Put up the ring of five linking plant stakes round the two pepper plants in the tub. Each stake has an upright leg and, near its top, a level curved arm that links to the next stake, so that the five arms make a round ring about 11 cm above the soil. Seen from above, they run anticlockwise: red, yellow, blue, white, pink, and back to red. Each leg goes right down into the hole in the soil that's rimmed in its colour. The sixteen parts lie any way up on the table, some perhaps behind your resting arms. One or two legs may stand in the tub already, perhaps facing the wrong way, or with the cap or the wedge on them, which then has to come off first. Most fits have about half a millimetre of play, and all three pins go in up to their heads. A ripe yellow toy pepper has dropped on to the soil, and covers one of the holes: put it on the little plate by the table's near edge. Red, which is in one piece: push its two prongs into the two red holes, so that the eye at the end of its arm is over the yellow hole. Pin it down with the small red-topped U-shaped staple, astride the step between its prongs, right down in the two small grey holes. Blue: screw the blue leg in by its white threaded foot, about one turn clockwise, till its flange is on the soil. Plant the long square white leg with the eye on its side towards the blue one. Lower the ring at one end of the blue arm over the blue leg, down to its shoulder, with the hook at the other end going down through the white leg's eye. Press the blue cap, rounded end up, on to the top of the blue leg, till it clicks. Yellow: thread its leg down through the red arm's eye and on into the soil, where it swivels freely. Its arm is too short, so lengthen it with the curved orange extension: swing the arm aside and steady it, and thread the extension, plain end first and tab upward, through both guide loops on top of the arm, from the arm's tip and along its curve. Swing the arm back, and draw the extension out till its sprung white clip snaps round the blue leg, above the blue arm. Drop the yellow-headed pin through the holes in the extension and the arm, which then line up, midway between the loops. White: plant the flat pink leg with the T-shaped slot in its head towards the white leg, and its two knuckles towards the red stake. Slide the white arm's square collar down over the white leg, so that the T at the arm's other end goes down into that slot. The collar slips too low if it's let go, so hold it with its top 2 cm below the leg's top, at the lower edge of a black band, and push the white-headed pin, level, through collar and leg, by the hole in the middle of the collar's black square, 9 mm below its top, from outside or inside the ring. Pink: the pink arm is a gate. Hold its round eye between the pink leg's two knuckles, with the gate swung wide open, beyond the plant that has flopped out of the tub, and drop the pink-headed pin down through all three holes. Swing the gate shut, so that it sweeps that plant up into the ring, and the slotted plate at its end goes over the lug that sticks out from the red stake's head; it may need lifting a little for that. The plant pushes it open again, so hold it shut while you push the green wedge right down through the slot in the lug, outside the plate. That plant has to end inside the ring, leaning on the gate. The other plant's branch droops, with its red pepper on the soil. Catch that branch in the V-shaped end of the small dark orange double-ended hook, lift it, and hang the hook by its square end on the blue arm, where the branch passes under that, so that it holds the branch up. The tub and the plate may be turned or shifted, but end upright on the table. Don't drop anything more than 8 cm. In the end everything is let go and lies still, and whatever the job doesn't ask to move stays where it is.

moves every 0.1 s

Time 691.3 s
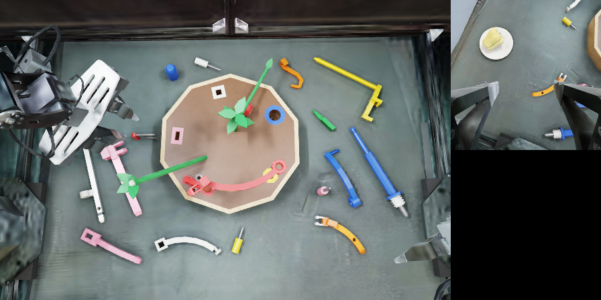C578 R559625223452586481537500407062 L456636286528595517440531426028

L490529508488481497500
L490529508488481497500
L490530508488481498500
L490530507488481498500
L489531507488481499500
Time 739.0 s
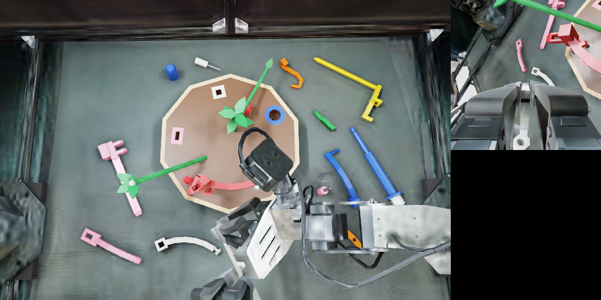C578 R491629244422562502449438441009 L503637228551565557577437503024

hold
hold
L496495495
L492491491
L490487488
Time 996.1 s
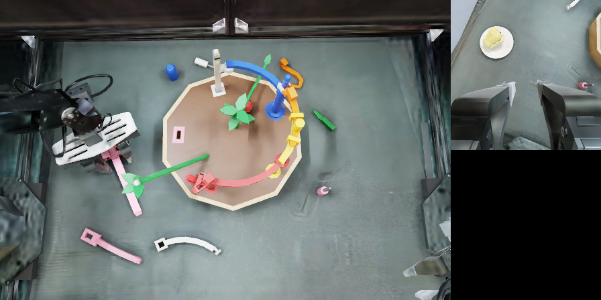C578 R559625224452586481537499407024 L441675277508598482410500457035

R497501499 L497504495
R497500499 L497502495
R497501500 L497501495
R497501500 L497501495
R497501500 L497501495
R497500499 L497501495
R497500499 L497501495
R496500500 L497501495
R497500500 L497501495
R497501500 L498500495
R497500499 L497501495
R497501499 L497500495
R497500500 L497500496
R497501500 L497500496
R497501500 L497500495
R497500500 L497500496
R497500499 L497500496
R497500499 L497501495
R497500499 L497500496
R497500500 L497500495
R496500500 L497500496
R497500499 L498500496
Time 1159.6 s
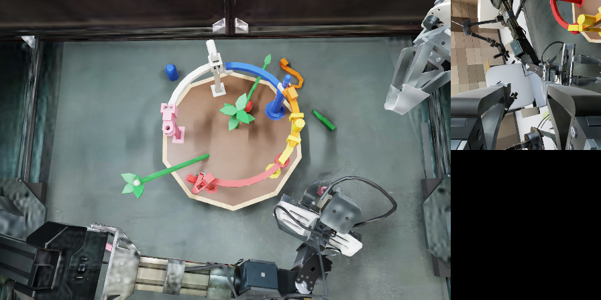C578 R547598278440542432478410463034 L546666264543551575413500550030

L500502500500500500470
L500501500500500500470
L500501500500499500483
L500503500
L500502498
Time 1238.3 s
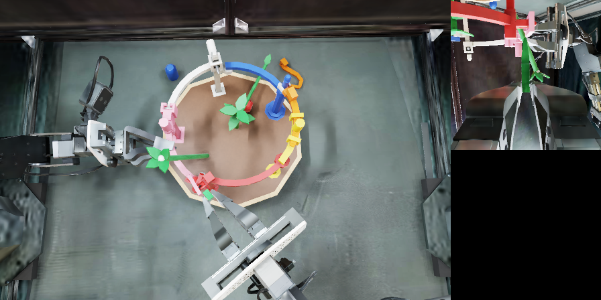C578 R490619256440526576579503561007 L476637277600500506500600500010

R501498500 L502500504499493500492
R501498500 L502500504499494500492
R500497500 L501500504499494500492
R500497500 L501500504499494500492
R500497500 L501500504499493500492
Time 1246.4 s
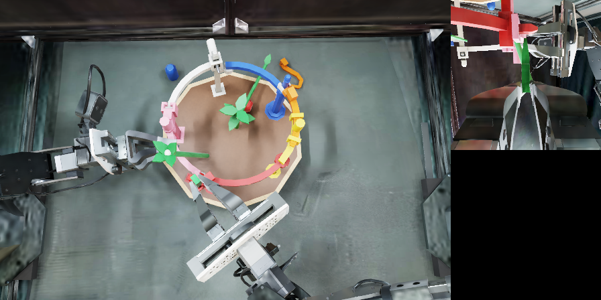C578 R485622262441526576580504560007 L477637278598500520500600499010

R502507499
R503508499
R503508498
R503509499
R503510499
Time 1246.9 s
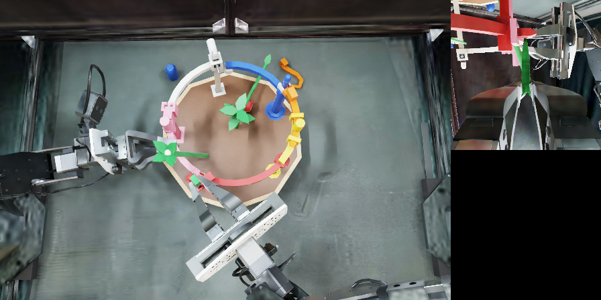C578 R485623262441526576580504560007 L477637278598500520500600499010

R504510499
R504510499
R504512499500500497493
R504512500500500497493
R505513500500500496493
R500500500500500500493
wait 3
R500500500
hold
R500498499
R500498499
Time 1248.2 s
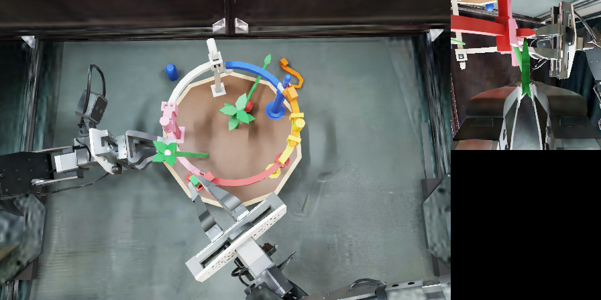C578 R485623262441525576580505560007 L477637278598500520500600499010

R501497500
R502496498500500499493
R503496498
R504496498501500498493
R504495498
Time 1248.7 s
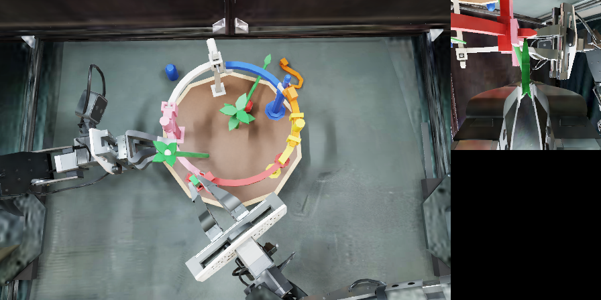C578 R485623262441526577580502560007 L477637278598500520500600499010

R505495497
R504495497
R503497498
R503497497
R503496497
R503496498
R503496498
R503496498
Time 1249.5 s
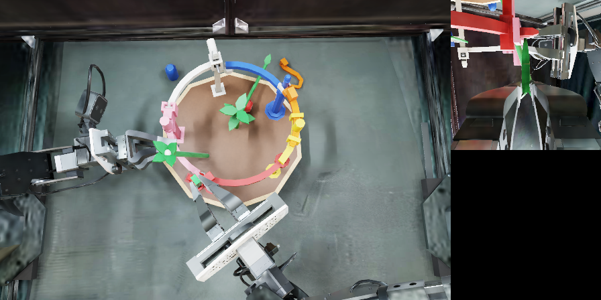C578 R485623262441526577580502560007 L477637278598500520500600499010

R503498498
R502500499
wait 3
R502501499
R502503499
R502502500
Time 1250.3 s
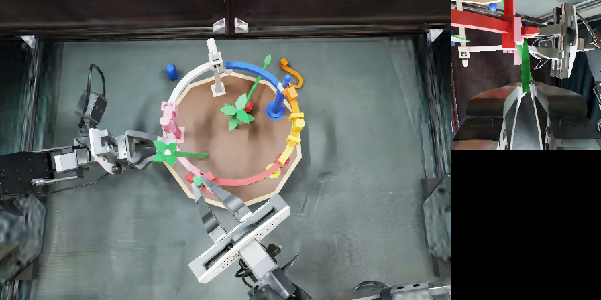C578 R486623261441526577580502560007 L477637278598500520500600499010

R502501500
R501501499
R500503500
R500502499
R500503499
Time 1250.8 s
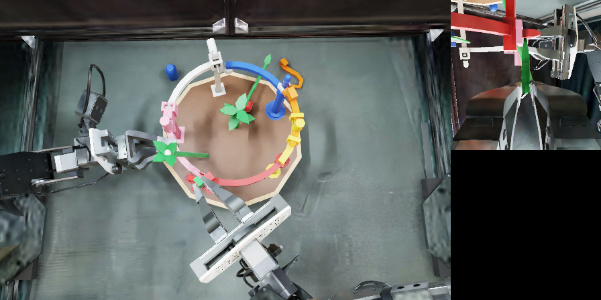C578 R486623261441526577580502560007 L477637278598500520500600499010

R500504499
R500505500
R500505500
R499505500
R499506500
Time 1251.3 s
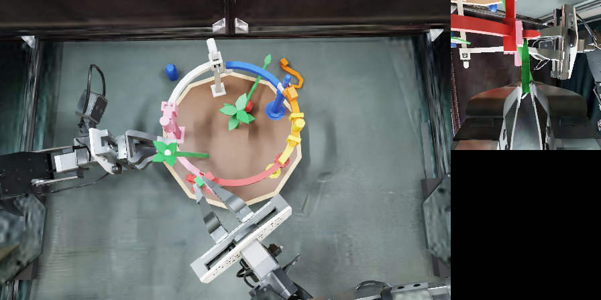C578 R487623261441526577580503560007 L477637278598500520500600499010

R499506500
R500506500
R500506500
R499505500
R499506500
R499505500
R499505500
R498505500
R499505501
R498505501
R497504501
R498506501
R498506501
R498507500
R498508501
R498508501
R498508500
R498509500
R499510501
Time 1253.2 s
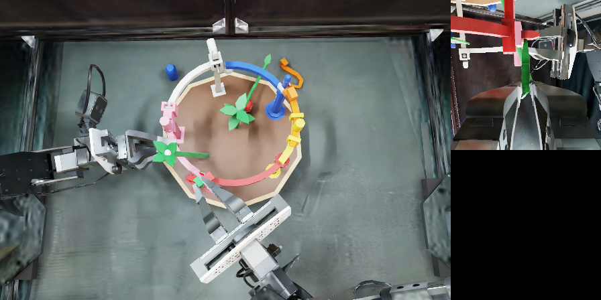C578 R486624261441526576580503560007 L477637278598500520500600499009

R498509500
R499509501
R498508501
R499508500
R498508500
R499509500
R499508500
R499509500
R499509501
R499508501
R499510501
R499511500
R499512500
R499513500
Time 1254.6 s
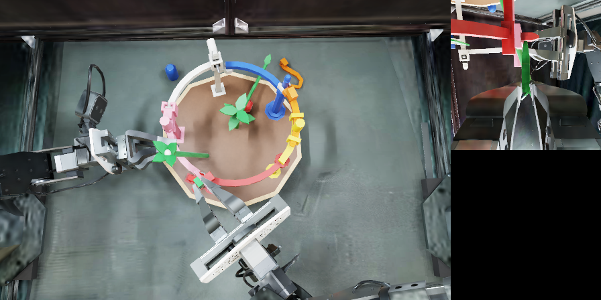C578 R486624261441525576580503561007 L477637278598500520500600499009

R499513501
R500513501
R499513501
R499513500
R500514501
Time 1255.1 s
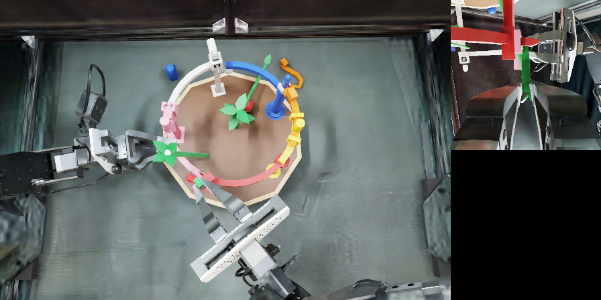C578 R486626261441525576580503561007 L477637278598500520500600499009

R500513501
R500514501
R500514501
R499513500
R500512501
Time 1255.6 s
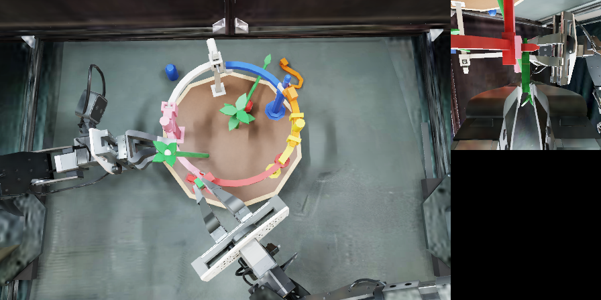C578 R486627261441525576580503561007 L477637278598500520500600499009

R500510501
R500509500
R500510500
R499509500
R500510501
R500509501
R500509501
R500510501
R500512501
R500511501
R500511501
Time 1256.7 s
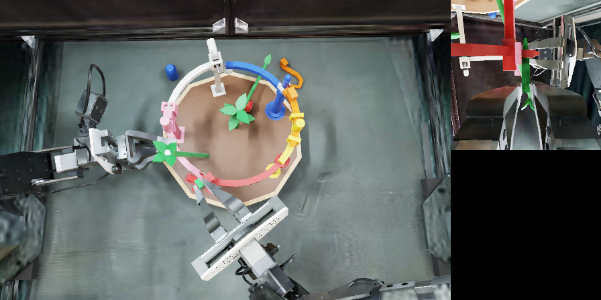C578 R486629261441525576580503561007 L477637278598500520500600499009

R500511501
R500510501
R500510500
R500511501
R500511501
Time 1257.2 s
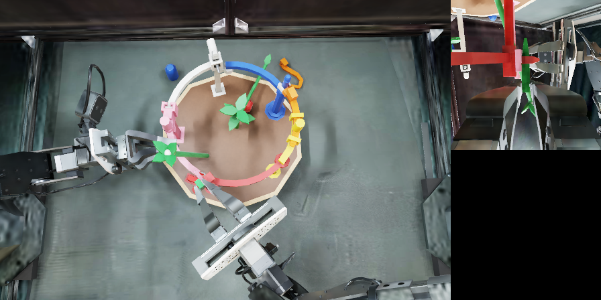C578 R486630261441525576580503561007 L477638278598500520500600499009

R500511501
R500512500
R501513501
R501514501
R500515500
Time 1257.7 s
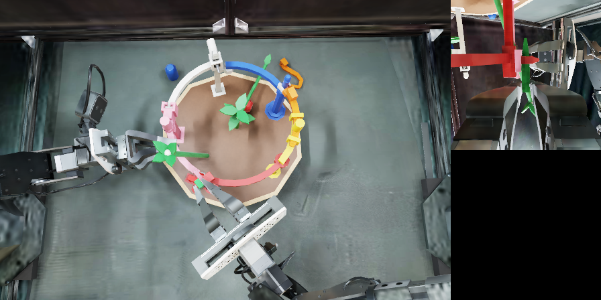C578 R486630261440524577579503561007 L477638278598500520500600499009

R501517500499500497493
R501518500499500497493
R501519500499500497493
R502521501499500497493
R500500500500500500493
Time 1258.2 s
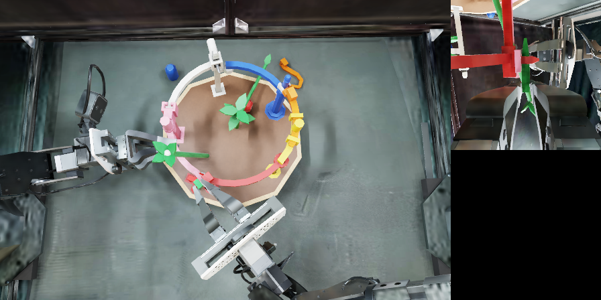C578 R486630261440523577579504561007 L477638278598500520500600499010

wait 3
R500503501
R501505501
R501506500
R501508500
R501510500499500499493
R501512500
R502514501499500497493
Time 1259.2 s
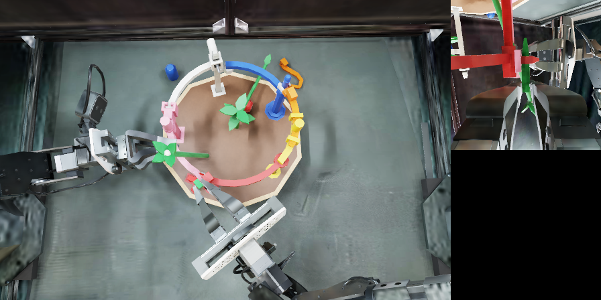C578 R486630261440523577579504561007 L477638278598500520500600499010

R502515501499500497493
R502517501499500497493
R502518501499500497493
R503520501499501496493
R503521501498501496493
R503523501498501496493
R503524501498501496493
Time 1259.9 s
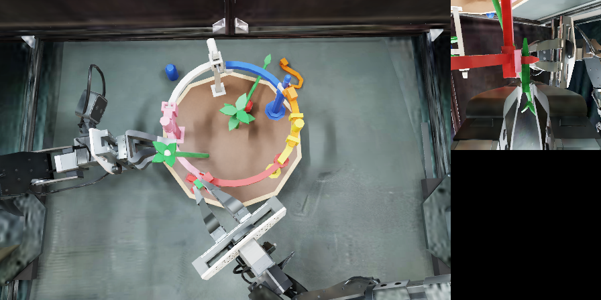C578 R486630261440522577579505561007 L477638278598500520500600499010

R503525501498501495493
R504524501498501495493
R503524501498500495493
R503523502498501495493
R503523501498501495493
R504524501498501495493
R503524501498501495493
R503523501498500495493
R503520501498500495493
R503515501498501495493
R502512501498501495493
R502507501498501496493
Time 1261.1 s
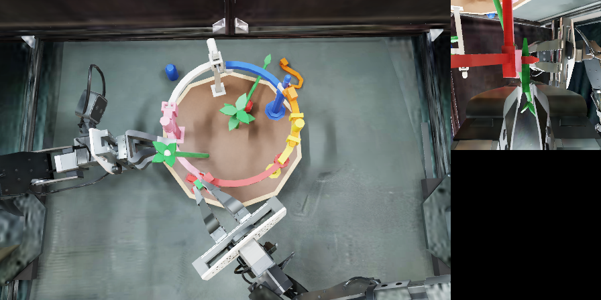C578 R486630261440523576579503561007 L477638278598500520500600499010

R501504502498501497493
R501499502498501498493
hold
hold
hold
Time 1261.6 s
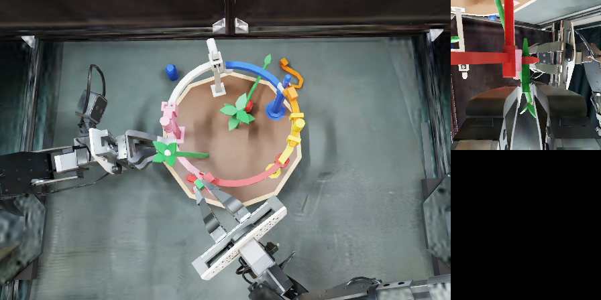C578 R486630261440526576579502561007 L477638278598500520500600499010

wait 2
R500500501499501500514
R500501501499501500509
R499500500499501500506
R498498501
R498498500
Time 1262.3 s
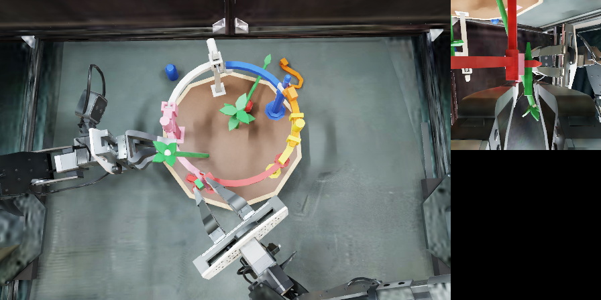C578 R487631261442528576580502560016 L477638278598500520500600499010

R498497500
R497497499
R498497500
R497496500
R497497500
R497496500
R497497499
R497496500
R497496500
R498497500
R497496499
R497497500
R497496500
R498497500
R498497500 L500499500500500500514
R497497500 L500499500500500500513
R497497500 L500499500501500500510
R498497500 L501498498
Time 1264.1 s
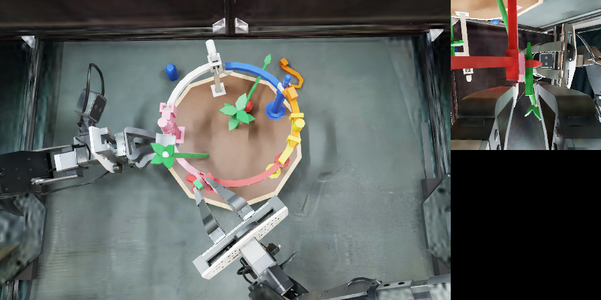C578 R487631261442528576580502560016 L476638279598501522499600498021

R497497499 L501498496
R497497500 L501497496
R498497500 L501498496
R498497500 L501498496
R497497500 L501497496
R498498500 L501498496
R497496499 L501498496
R497497500 L501498496
R497497500 L501498496
R498497500 L501498495
R498497500 L501498495
R498497500 L501498496
R498498500 L501498496
R498498500 L501498497
R498498500 L501499496
R498498500 L501499497
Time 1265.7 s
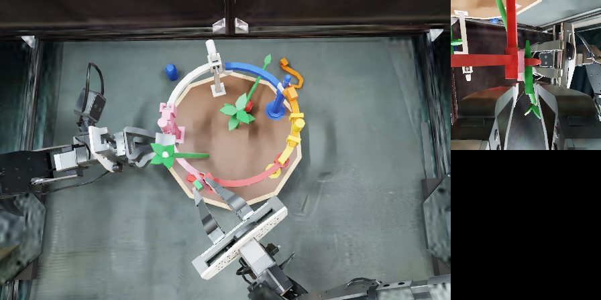C578 R486631261442527576580502560016 L476638280598501522499600499021

R499498501 L501499496
L501499496
L501499496
L501498497
L501499496
L501499496
L501499496
L501499497
L501498497
L501498497
L501499496
L501499496
R504496494 L493500495
R509490488 L486499493
R512486483 L480499494
R513483479 L479497495
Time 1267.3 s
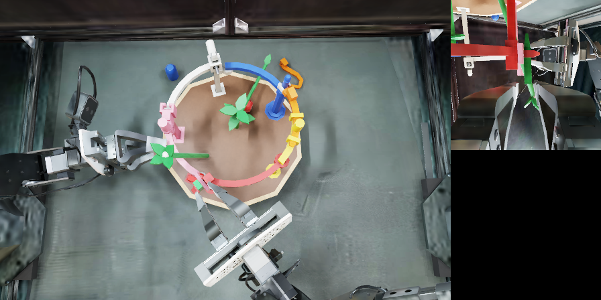C578 R488628258442527577580502560016 L472638278598501521499600499021

R513475485 L479498495
R512466492 L479499494
R514467496496505504500 L486499495
R515471495492510508500 L494499496
R515478492489514511500 L498499497
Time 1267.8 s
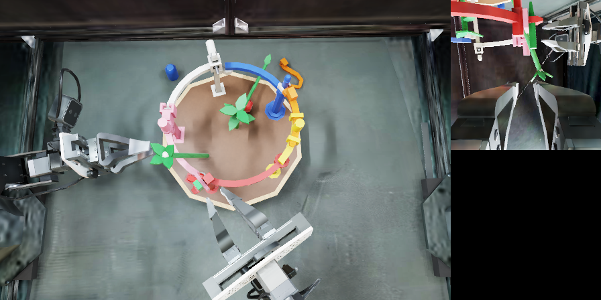C578 R493617256447528580584508553016 L466638277598501521500600499021

R515484490488515512500 L499499497
R517489490488516512500 L499499498
R518492490488515512500 L499500498
R520495492488515511500 L499500498
R520497494488516511500 L499500498
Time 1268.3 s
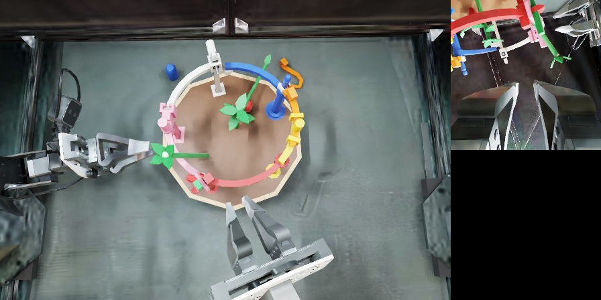C578 R501613253462535585591530528016 L466637277598500521500600499021

R522498499488516511500 L499500498
R523498502488516512500 L500501498
R525498507488515512500 L499501498
R526497512487516512500 L499500498
R528498518487516512509 L499501498
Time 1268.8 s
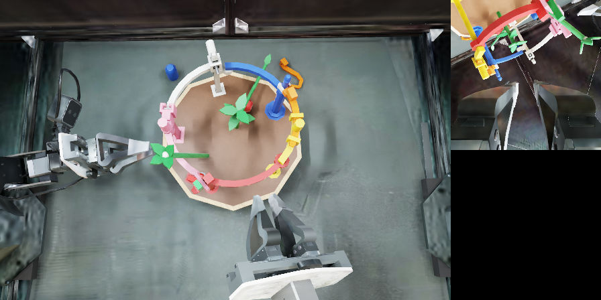C578 R510613255475545586588548500018 L466637277598500521500600499021

R529501523488517511509
R532503527488517511506
R532505528488516510500 L499501498
R533507531488516510500
R532508532489515510500
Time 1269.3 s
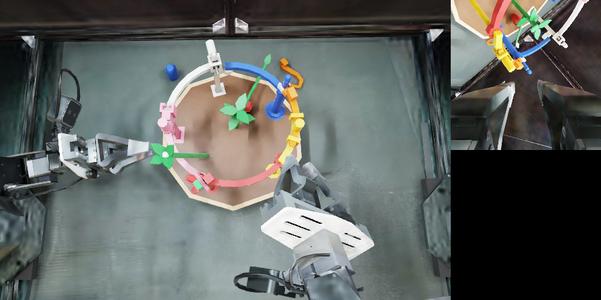C578 R522614267488557581575559470025 L466637277598500521500600500021

R523507523492511507500
R522507523492510506500
R524509526492511507500
R524508526492511507500
R524509529492511507500
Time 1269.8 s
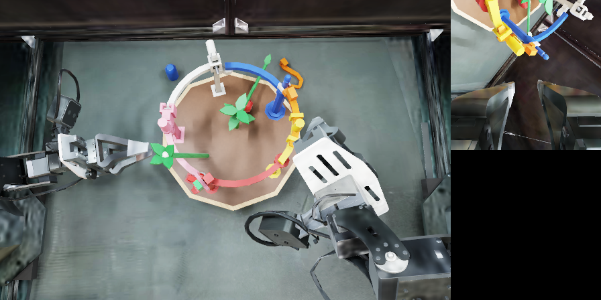C578 R531615279494565575562562451025 L465637277598500521500600500021

R524510529492511507500
R524511528492511507500
R524512529491511507500
R524513530490512508500
R520513526492511507500
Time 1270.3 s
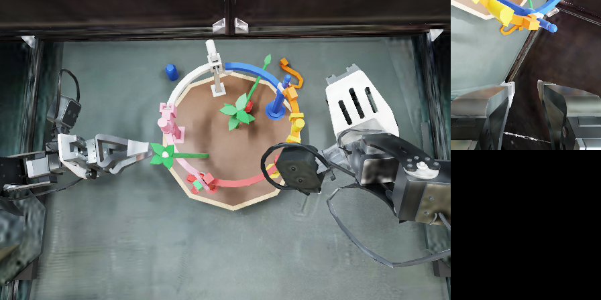C578 R540617293498573568545561435025 L465637277598500521500600500021

R519514527491511508500
R519516527490512508500
R516514522492510507500
R515516522491511507500
R514518523489512509500
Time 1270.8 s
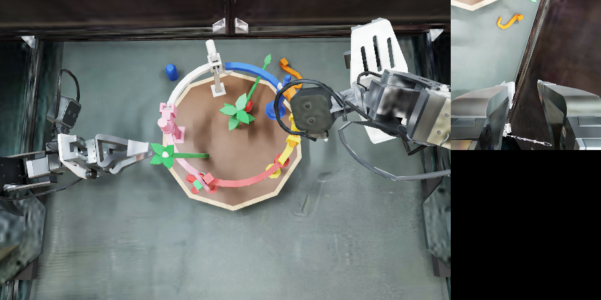C578 R547621304500581559527557422025 L465637277598500521500600500021

R514522527487515510500
R511523529487517511500
R504523525488517512500
R500524523488516512500
R495525519488516513500
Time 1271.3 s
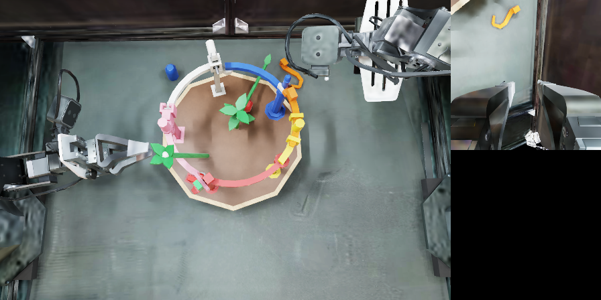C578 R551630316500590544499544410025 L465637277598500521500600500021

R493526518487517513500
R488528515488517513500
R485529513488517513500
R480531509488517513500
R478532507488517513500
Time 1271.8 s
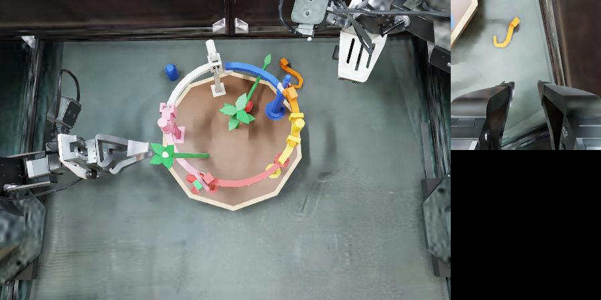C578 R547642322493596528471525408025 L465637277598500521500600500021

R478534506488518513500
R477534506488518513500
R478535506489516512500
R480532506491514511500
R483527506493512509500
